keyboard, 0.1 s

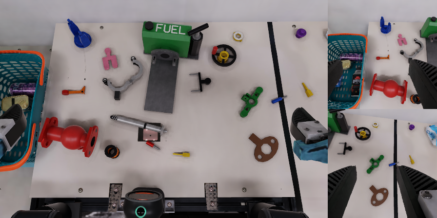R 278 396 107, 2 71 71, 99 -10 7, 54. L -310 376 104, -1 64 77, 100 0 1, 94. Camera 709, -1 96 28, 100 1 0

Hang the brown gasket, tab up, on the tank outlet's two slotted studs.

R> f13 w6 k3 q2 l1 x2
